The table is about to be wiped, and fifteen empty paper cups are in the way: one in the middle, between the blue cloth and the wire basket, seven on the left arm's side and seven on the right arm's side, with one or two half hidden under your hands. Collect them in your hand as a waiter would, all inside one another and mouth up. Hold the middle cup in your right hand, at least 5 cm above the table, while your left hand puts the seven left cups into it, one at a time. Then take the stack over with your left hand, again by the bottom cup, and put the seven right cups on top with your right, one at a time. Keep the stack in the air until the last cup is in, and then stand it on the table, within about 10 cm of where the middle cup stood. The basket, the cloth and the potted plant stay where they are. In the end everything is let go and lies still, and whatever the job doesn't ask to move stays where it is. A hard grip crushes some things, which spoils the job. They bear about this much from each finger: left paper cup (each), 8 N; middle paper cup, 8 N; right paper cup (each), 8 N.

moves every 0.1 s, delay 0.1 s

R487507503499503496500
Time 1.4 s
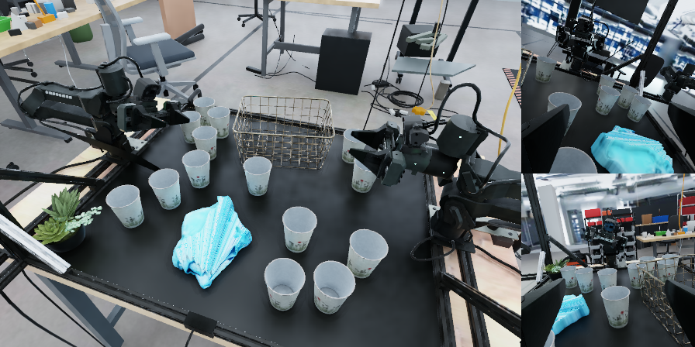C542 R549598383405490531530512595080 L450600405588496452454461420080

R474513506499506493500
R461518509499511490500
R454521511498513488500
R450523512498513487500
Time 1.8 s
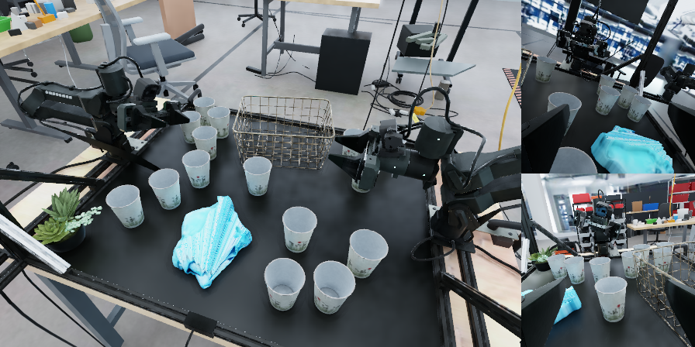C542 R538604386408503540540509591080 L450600405588496452454461420080

R450525512498513486500
R450525511498513487500
R451526511498513486500
R458521510498511488500
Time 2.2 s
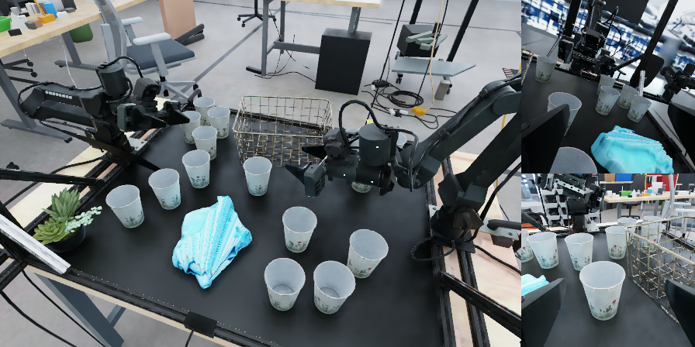C542 R518615390419521555556501583080 L450600405588496452454461420080

R465518507498509490500
R481510504499505495500
R494503501
hold
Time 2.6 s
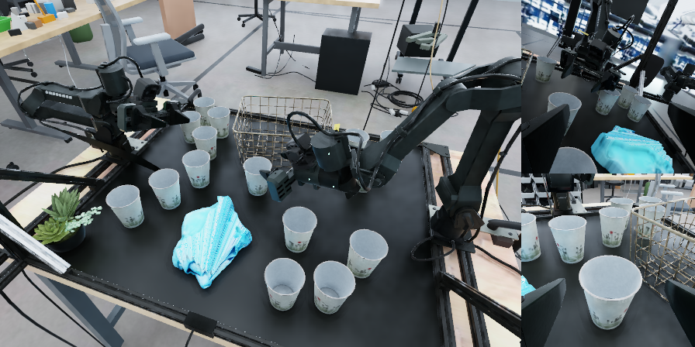C542 R506621392428531562564496577080 L450600405588496452454461420080

hold
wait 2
R494512504
R488525508
R484527512
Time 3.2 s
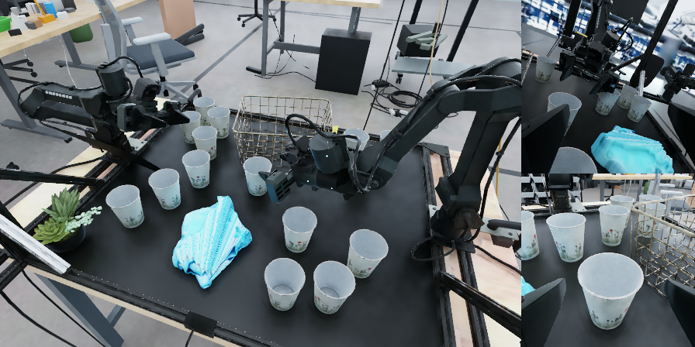C542 R505624393428531562564495576080 L450600405588496452454461420080

R482521514
R482513514500500500495
R482508513500500500495
R489504509500500500491
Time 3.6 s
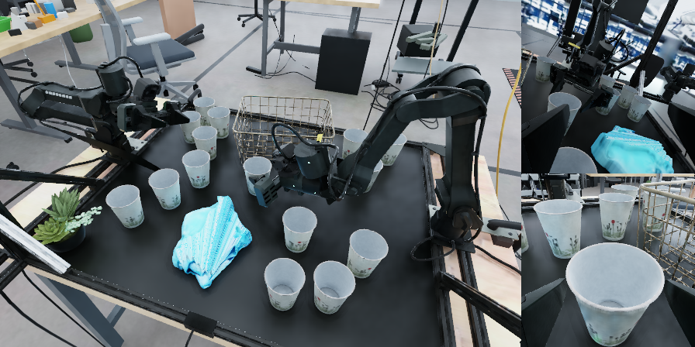C542 R499632399428531562564496576077 L450600405588496452454461420080

R495502503500500500493
hold
hold
hold
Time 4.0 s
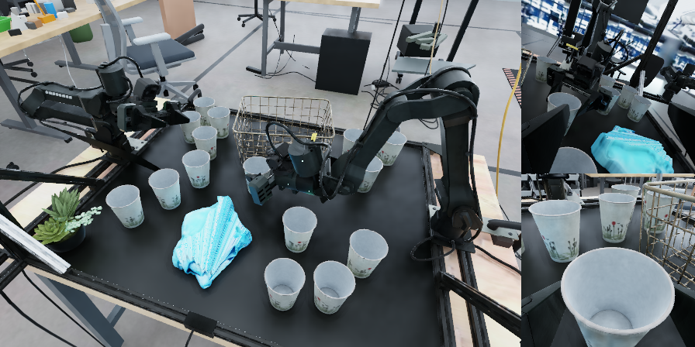C542 R496632400428531562564496576072 L450600405588496452454461420080

hold
R500490500500498500507 L501504500505502503500
R500479499500496500500 L502508501509504506500
R498471496500489500500 L502512501514507510500
R495470492500484500500 L503515501517508512500
R491476486500482500500 L503516501519509513500
